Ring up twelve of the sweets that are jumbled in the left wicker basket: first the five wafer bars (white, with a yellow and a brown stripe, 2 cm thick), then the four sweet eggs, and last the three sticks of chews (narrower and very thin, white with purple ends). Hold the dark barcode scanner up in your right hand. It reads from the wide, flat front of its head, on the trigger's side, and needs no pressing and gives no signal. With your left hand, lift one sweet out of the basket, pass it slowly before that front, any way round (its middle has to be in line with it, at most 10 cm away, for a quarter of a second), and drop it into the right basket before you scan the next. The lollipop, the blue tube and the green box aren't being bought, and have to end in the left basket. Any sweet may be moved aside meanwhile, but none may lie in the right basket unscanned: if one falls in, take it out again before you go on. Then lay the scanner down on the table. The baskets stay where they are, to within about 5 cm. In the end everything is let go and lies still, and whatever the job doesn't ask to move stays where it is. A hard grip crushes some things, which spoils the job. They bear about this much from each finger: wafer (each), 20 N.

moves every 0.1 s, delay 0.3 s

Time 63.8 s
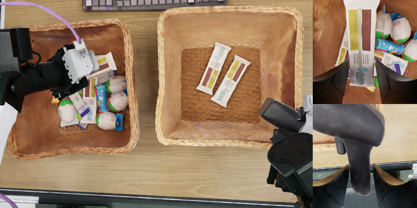C584 R545659230504592539600500490040 L435684275553581526539504408045

L580443484504483488500
L579456489503480490500
L574463493503477492500
L570465496505476492500
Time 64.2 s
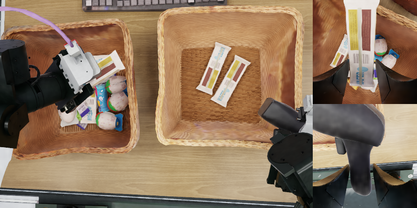C584 R545659230504592539600500490040 L452664268557573537551503414045

L567464499508475492500
L558465504509476492500
L550469507509478492500
L535476511508481493500
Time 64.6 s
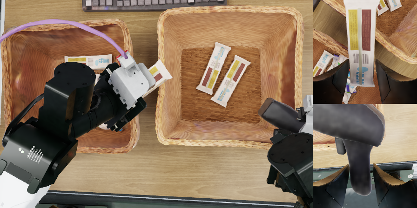C584 R545659230504592539600500490040 L479658259554572544563501422045

L524480511507484494500
L513481511507488495500
L509479511507492495500
L507479510507495495500
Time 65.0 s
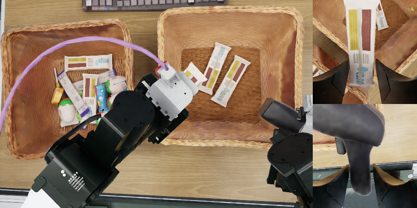C584 R545659230504592539600500490040 L490657258549570552572501430045

L508480508507496495500
L508481507506497496500
L508481507506498496500
L507483506506499496500
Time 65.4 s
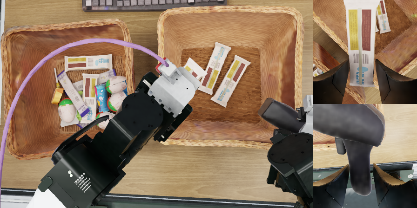C584 R545659230504592539600500490040 L490656259547570554575501434045

L504489505504499497500
L501496502
hold
hold
